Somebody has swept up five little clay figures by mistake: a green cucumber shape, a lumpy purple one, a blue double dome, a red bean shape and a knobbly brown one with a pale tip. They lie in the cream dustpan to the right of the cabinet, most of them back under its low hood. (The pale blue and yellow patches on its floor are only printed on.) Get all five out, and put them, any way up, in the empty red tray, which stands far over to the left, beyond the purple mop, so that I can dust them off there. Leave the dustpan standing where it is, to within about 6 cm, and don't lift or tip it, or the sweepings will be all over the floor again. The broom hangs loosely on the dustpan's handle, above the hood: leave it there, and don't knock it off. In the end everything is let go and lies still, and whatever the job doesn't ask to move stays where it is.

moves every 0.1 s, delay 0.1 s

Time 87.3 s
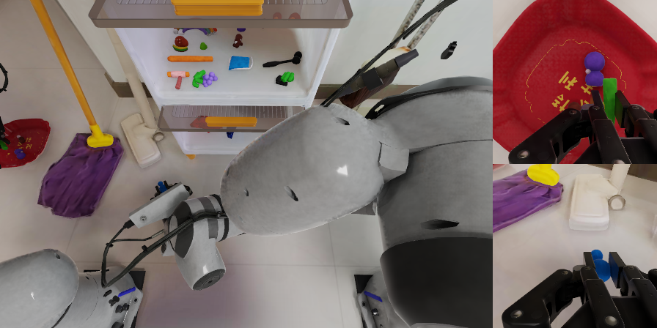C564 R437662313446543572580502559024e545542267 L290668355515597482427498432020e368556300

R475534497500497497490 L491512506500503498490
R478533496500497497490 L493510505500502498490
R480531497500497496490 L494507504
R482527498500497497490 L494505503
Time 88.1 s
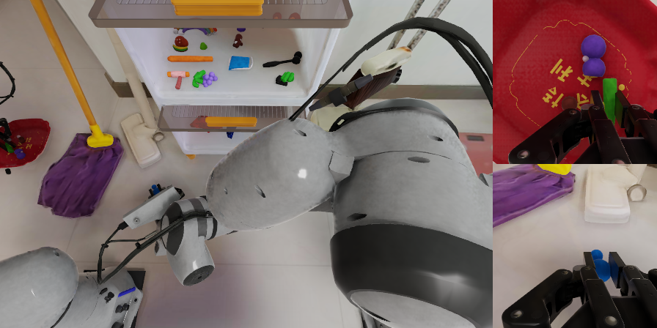C564 R430670313445544571580503561024e540551270 L287676356515597481427498432020e365564301

R489521498501498497490 L496500502
R491518498501498497490 L497500502
R492516498501498497490 L497500502
R493515497501497497490 L498500501
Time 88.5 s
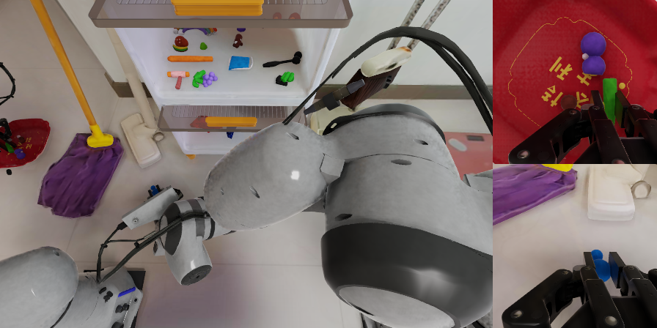C564 R428672313445544571580503560024e539553270 L287677356515597481426498432020e364565301

R494514497501497496490 L498500501
R494515497501497496490 L498500501
R494514497500498497490 L498500501
R495510498 L498500501
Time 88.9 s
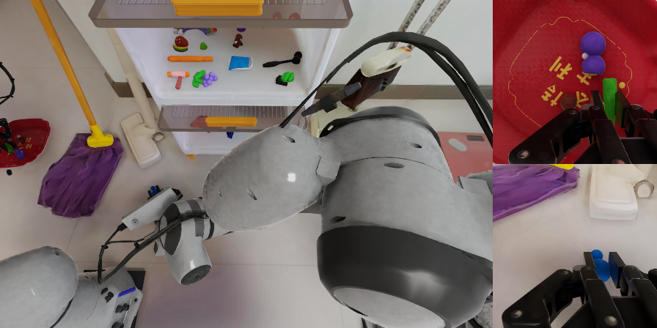C564 R428673313444544570579501562024e538554270 L286677357515597482426499433020e364565301

R497506499
hold
hold
R502498500
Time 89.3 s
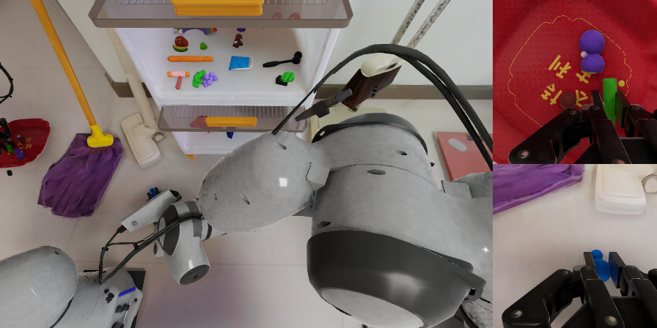C564 R426676313444545570578500563024e537557270 L286677357516597482426500433020e363566301

R503498500
R503498500
R503498500
R503498500
R503498500
R503498500
R502498500
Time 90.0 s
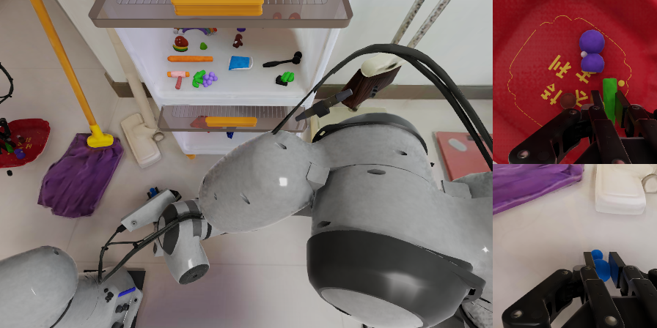C564 R426676313444545570578500562024e537557270 L286677357516597482426500433020e363566301

R502498500
R502498499
R502498499
R502499499
R502499499
R502500499
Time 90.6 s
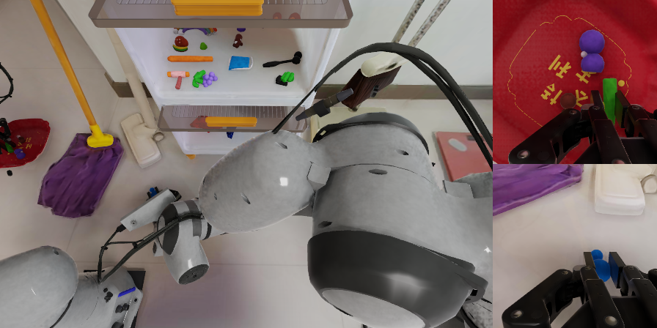C564 R426675313444545570578500562024e537556270 L286677357516597482426500433020e363566301

hold
hold
hold
hold
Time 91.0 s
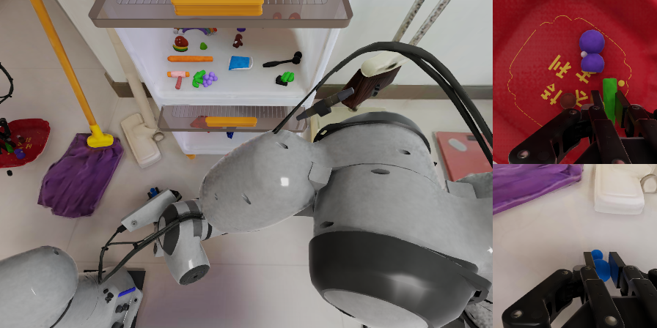C564 R427675313445546570578500562024e537556270 L286677357516597482426500433020e363566301

hold
R500500501500500500514 L500499500500500500514
R500500500500500500514 L500499500500500500513
R500499500500500500514 L500498500500500500513
R499498500500500500507 L500497500500500500505
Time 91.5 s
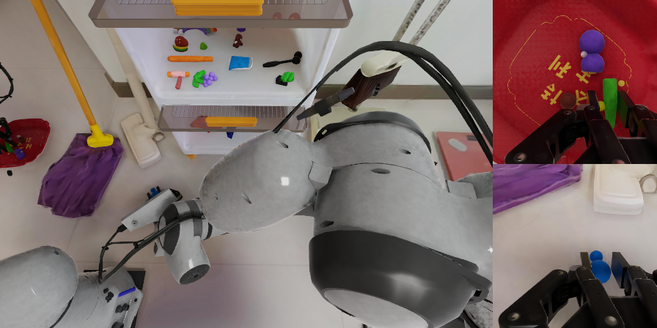C564 R427675313445546570578500562035e537556270 L286677357516597482426500433030e363566301

R509482495 L501480500
R520466490 L502462499
R534465490501503500500 L510455497500500500513
R545469493501507500500 L519451493499500500513
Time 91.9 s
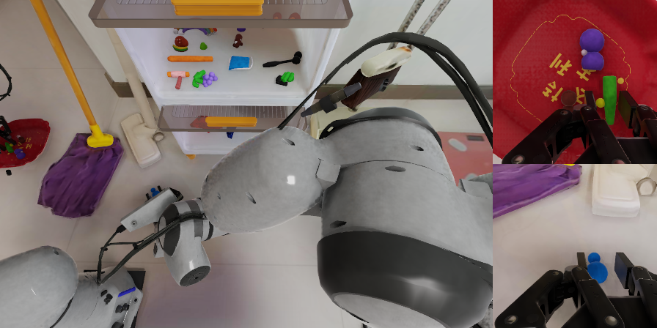C564 R429672312445546570579500562038e539552269 L286674358516597483426500433034e364565301

R552477496502509500500 L526455487498500500510
R555486499502511501500 L536467481
R556491501502511502500 L542478478497500499500
R555493502501512503500 L544485476
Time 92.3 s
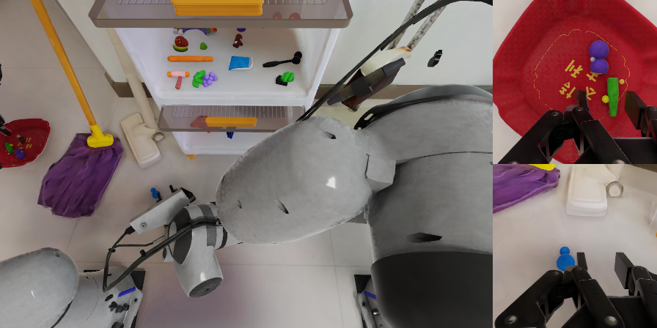C564 R442666310451547574583498556038e545542265 L291664358516597484425501434046e368556299

R554493503501512504500 L544490476
R553492503502512504500 L544491475
R552491503502511504500 L544491475498499502500
R551491502502511504500 L544490476498499502500
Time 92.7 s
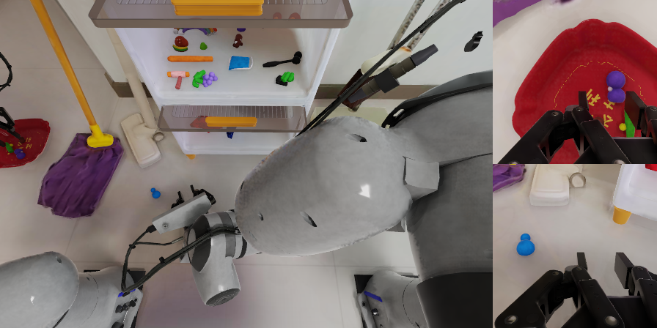C564 R458666311460547579588497547038e549537263 L302663355518597483425502434046e374548298

R551490502502511504500 L543490476498499503500
R550490503502511505500 L542490476499499503500
R549489503502511505500 L542490476
R549490503502511505500 L542490476
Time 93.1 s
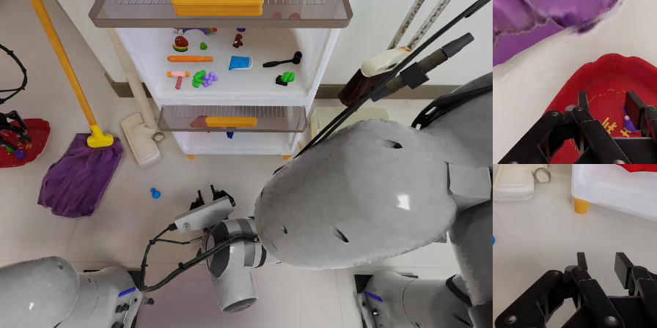C564 R474666311468546583593496537038e552533261 L313663351517597482424501435046e381540295

R548490503502511504500 L541489477
R548490503502511504500 L541489477
R547489503502511505500 L541490478
R547489503503511505500 L540490478
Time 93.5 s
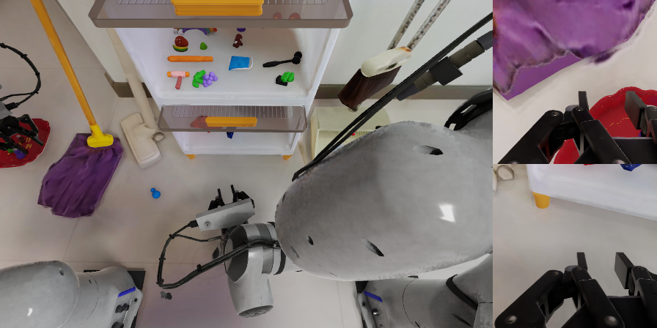C564 R489666312478546586596496527038e556529259 L325663347517597482424501435046e386534291

R546489503503511505500 L540490478
R546489503503511505500 L540490479
R545489503503511505500 L539490479
R545489504503511505500 L539490479
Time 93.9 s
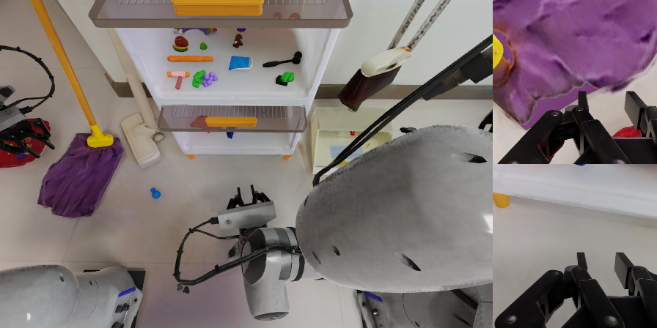C564 R505666312487545588598496517038e559526257 L336663344517597481424501435046e391528286

R545489504503511505500 L539491480
R545489505503510505500 L539491480
R545490505503510505500 L540491481
R545490506504510505500 L540491481
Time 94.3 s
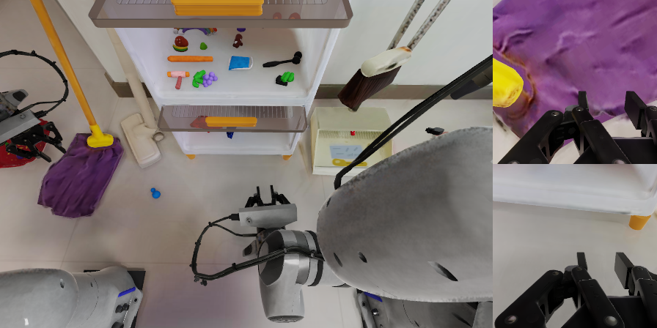C564 R520665312496545589600496506038e563524256 L347663340517597481424500435046e395524281

R545490507504511504500 L540491482
R544490508504511504500 L540491482
R544490510504511504500 L540491483
R543490512504511505500 L540491484
